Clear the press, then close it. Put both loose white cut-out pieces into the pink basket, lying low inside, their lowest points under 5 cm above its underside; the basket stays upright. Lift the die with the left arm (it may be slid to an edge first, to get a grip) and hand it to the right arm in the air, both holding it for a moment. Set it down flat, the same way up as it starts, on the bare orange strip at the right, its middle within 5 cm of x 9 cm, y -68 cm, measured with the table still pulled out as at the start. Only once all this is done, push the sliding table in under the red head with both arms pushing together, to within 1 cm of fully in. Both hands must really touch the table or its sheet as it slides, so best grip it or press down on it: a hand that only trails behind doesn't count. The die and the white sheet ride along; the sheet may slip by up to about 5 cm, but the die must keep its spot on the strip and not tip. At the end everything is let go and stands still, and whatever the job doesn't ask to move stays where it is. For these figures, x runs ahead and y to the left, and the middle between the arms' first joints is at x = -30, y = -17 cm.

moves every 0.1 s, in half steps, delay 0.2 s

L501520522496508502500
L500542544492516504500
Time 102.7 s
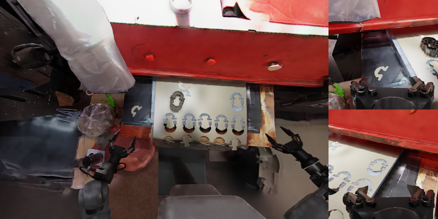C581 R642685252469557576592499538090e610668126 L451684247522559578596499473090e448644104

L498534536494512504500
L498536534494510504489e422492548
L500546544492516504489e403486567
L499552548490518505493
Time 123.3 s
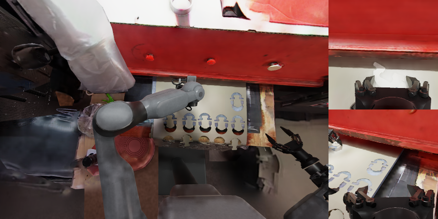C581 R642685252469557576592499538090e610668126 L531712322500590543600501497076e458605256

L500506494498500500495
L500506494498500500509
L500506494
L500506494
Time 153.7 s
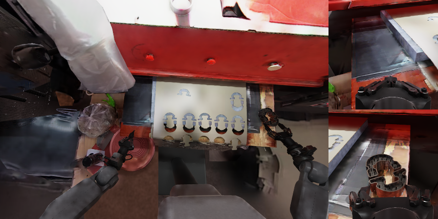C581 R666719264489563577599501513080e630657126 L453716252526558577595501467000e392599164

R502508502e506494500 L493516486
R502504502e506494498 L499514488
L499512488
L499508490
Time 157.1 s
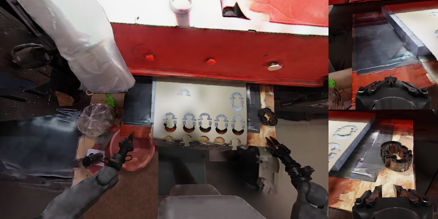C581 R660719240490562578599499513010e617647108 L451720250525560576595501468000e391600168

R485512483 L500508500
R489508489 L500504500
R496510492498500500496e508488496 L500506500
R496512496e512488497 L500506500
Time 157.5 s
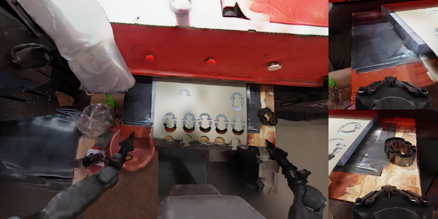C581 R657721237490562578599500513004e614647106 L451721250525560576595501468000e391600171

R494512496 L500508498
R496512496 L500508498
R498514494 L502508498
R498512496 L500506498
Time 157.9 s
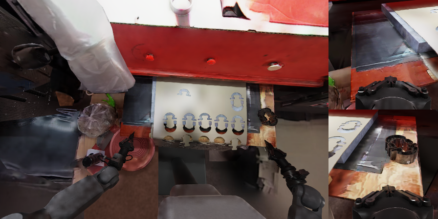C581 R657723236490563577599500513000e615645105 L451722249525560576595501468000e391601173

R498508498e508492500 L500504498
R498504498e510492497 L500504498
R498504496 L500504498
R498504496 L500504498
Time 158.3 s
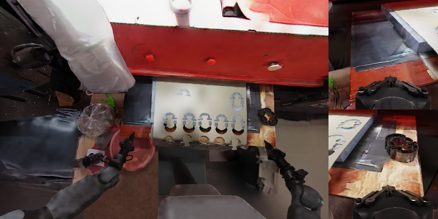C581 R657724236490562577599499513000e615645105 L452723250525559577595501468000e392601175

R498504498 L500504498
R498504498 L500504498
R498504498 L498504498
R498504498 L498504498
R498504498 L498504498
R498504496 L498504496
R498504496 L498504496
R498504498 L498504498
R498504498 L498504498
R498506502 L498508502
R498510506 L498510506
R499512514 L499512512
R501514518 L497514516
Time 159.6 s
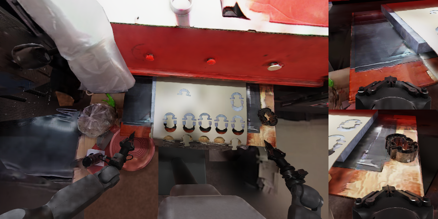C581 R657724237490562578599499514000e617645106 L452723251526559577595500468000e392601176

R501516526 L497516522
R500516530 L497516526
R500516536 L498516534
R500516540 L498516536
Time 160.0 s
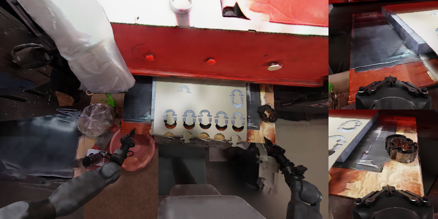C581 R657724242490561578599499514000e619647109 L452723256526557578595500469000e392602181

R500516542 L498516540494502504500
R500516544 L498516540e505512520
R500516542 L498516540e505514518
R500516542 L496516538
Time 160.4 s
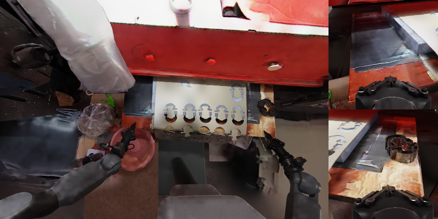C581 R658724252490561578599499513000e623652115 L453722266526558578595500468000e393603187

R500516542 L496516538
R500516544 L496516538
R500516544 L496516538
R500516544 L496516538
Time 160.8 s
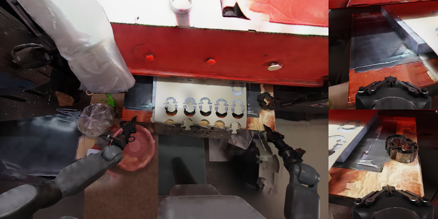C581 R659724262490561578599499513000e627656122 L454722277526558578595500468000e394605191

R500516544 L496516540
R500516544 L496516538e507514520
R500516544 L494516538e507516518
R500516544 L494516538
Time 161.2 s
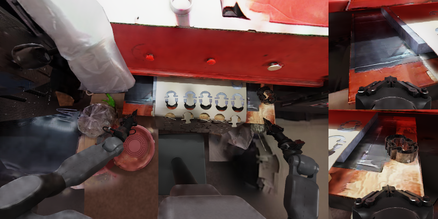C581 R659724274490561578599499513000e631660131 L455722288526558577595501468000e396606198

R500516544 L494516540
R500516544 L494516540
R500516544 L494516540
R500516544 L494516540
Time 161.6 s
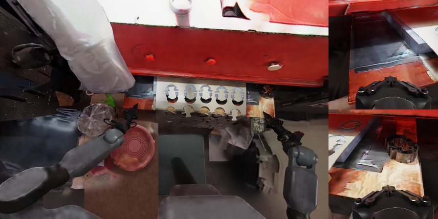C581 R660724283490561578599499513000e634662139 L456722297526558577595500468000e398608202

R500516544 L494516540e511518519
R498516544 L494516540e511520517
R498514540 L494516536
R498514534 L491516528
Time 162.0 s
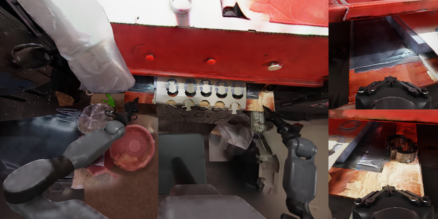C581 R661724293490561578599499513000e637664147 L456722308526558577595500468000e400610208

R499516518 L491516513
R499516514 L490516509
R499516514 L492516508
R499516510e511494513 L492516506
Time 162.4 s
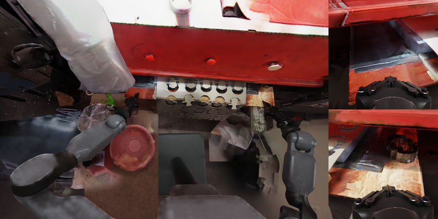C581 R661724300490561578599499513000e638665154 L457722314526558577595500468000e402612211

R498516506e513492509 L492516502
R496516502 L492516500
R496516502 L492516500
R498516502 L490516501
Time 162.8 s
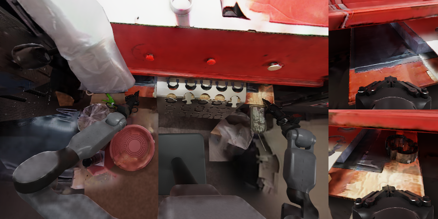C581 R662724304490561578599499513000e640665157 L457722318526558577595501468000e403612213

R498516502 L490516501
R496516498 L492516496
R496516498 L492516496
R498516498e510492503 L494516496
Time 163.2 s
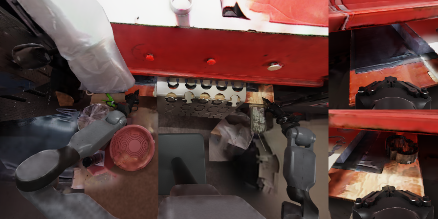C581 R662724306490561578599499513000e640665159 L457722320526558577595501468000e404613214

R498516496e510492501 L494516494e500510496
R498516492 L493516490e500510494
R498516492 L493516488
R498516492 L493516488
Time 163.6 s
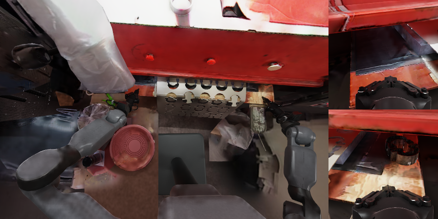C581 R661724307490561578599499514000e642664160 L457722321526558577595501468000e404613214

R498516492 L493516486
R498516492 L495516486
R498516492 L495516486
R498516492 L493516486
R498516492 L493516486
R498516492 L495516486
R498516492 L495516486
R498516492 L493516486
R498516492 L493516486
R498498494 L495500490
R498480498 L496482494
R499460476498500500522 L495462472498500500522
R500440456502500500522 L498442456502500498522
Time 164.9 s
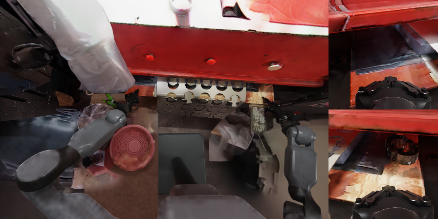C581 R661724306490563577599500513000e642663159 L456722320525560576595501468000e403612213

R499444446502500500536 L501444448502500498535
R495456448500498500523e513468441 L507448452502500498523
R496476470500498500513e512476465 L509468474502502498513
R501492488 L510486493e495504482
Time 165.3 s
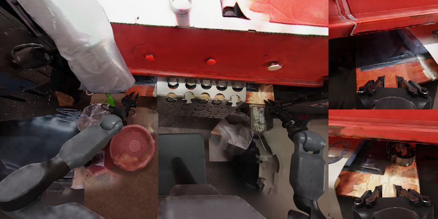C581 R661714298489563577599500513032e643661152 L454714311524560576595501469031e398608204

R502496498 L506492504e498508492
R500494500 L502492504
R502494502 L502492504
R502494502 L502494504
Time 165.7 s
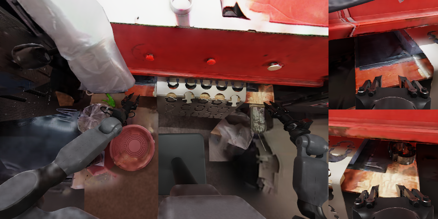C581 R660713295489563577599500514039e644658148 L455712309525560576595501468039e397607200

R502496502 L502494504
R502496502 L502494502
R500496502 L502494502
R500494502 L502494502
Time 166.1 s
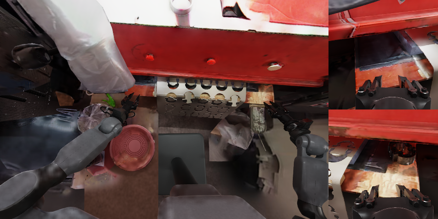C581 R660713295489563577599500514039e644658148 L455712309525560576595500468039e397607200

R500494502 L502496504
R500494502 L500496504
R502496502 L500496502
R502496502 L500496502
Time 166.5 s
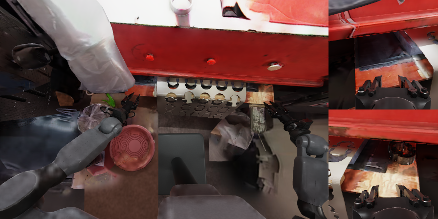C581 R660713295489563577599500514039e644658148 L455711309525560576595500468039e397607200

R500496502 L500496502
L502496502
L502496504
hold
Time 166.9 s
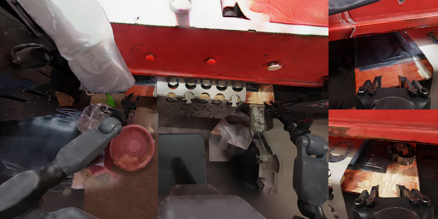C581 R660713295489563577599500514039e644658148 L455711309525560576595500468039e397607200

hold
hold
hold
hold
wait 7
done
